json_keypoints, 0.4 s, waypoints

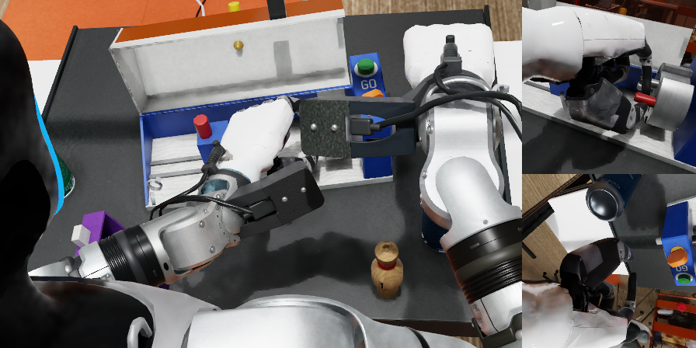R 369 -218 175, 31 11 -94, 95 1 31, 20, tips 11 86 182, 0 122 181, -11 83 117, -28 85 117, -46 87 119. L 388 -101 66, 41 -52 -75, -91 -15 -39, 10, tips 6 -89 180, -4 -117 177, -16 -83 118, -33 -83 117, -51 -87 118. Camera -117 -199 740, 55 19 -81, 11 -98 -16
{"right": {"points": [331.1, -230.9, 288.4, 349.5, -218.2, 168.8, 387.7, -217.8, 181.5], "thumb": [10.5, 86.4, 181.9], "index": [-0.2, 122.0, 181.5], "middle": [-10.7, 82.5, 116.6], "ring": [-28.0, 84.6, 116.9], "little": [-46.0, 87.2, 119.1]}, "left": {"points": [338.5, -38.5, 156.0, 374.7, -102.9, 60.2, 401.4, -98.4, 71.8], "thumb": [6.1, -89.4, 180.4], "index": [-4.0, -117.2, 177.1], "middle": [-15.6, -83.4, 117.7], "ring": [-33.0, -83.3, 116.9], "little": [-50.8, -87.1, 117.9]}}

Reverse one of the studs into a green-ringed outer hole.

{"right": {"points": [331.1, -230.8, 288.4, 350.4, -218.0, 169.1, 386.8, -217.6, 181.2], "thumb": [10.5, 86.5, 181.8], "index": [-0.2, 121.9, 181.5], "middle": [-10.7, 82.6, 116.5]}, "left": {"points": [335.2, -39.6, 154.9, 365.7, -104.6, 56.6, 402.8, -98.4, 72.5], "thumb": [6.1, -88.6, 180.8], "index": [-4.1, -119.4, 178.0], "ring": [-33.0, -83.3, 116.8]}}
